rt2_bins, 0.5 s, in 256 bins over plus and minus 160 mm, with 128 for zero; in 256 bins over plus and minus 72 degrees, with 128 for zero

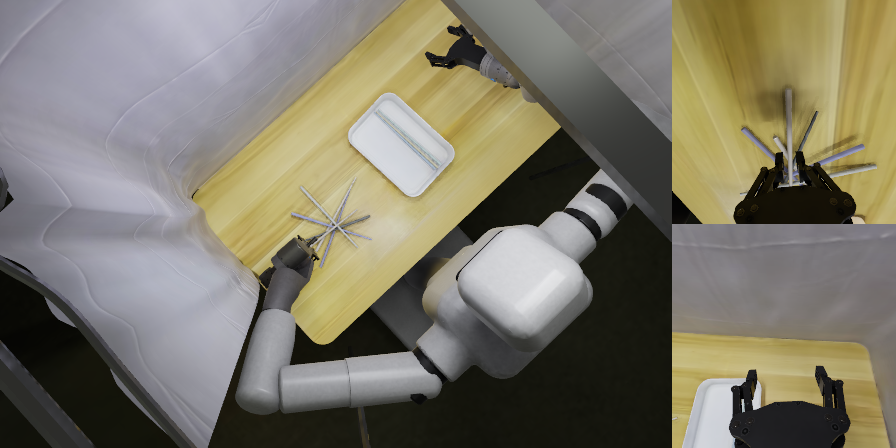R 471 -325 332, 81 8 -58, 12 -99 2, 72. L 337 237 59, -1 -12 -99, 100 -5 -1, 16. Camera 295 177 1457, 3 -3 -100, -68 -73 0

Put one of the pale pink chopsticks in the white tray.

0 128 128 128 128 128 128 0 129 135 121 128 128 124 199
